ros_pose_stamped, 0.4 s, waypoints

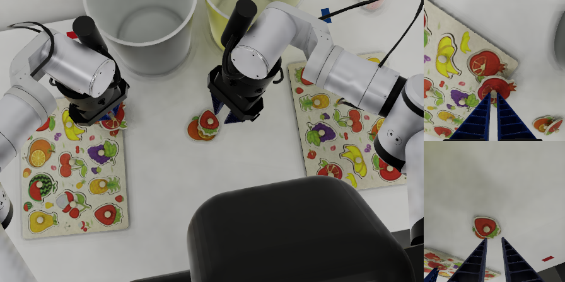R 375 -46 60, -10 22 -97, -82 -56 -5, 25. L 427 182 50, 0 -1 -100, 48 -88 1, 12. Camera 104 31 1112, 21 -4 -98, -20 -98 0
right_pose: {position: {x: 0.3751, y: -0.0461, z: 0.0600}, orientation: {x: -0.879, y: 0.461, z: 0.095, w: 0.076}}
right_gripper: {position: 0.0248}
left_pose: {position: {x: 0.4267, y: 0.1819, z: 0.0495}, orientation: {x: 0.969, y: 0.248, z: -0.002, w: 0.005}}
left_gripper: {position: 0.0117}

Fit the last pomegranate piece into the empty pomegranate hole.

right_pose: {position: {x: 0.3808, y: -0.0375, z: 0.0536}, orientation: {x: -0.866, y: 0.480, z: 0.113, w: 0.086}}
right_gripper: {position: 0.0255}
left_pose: {position: {x: 0.4436, y: 0.2003, z: 0.0431}, orientation: {x: 0.991, y: 0.132, z: 0.001, w: 0.005}}
left_gripper: {position: 0.0000}
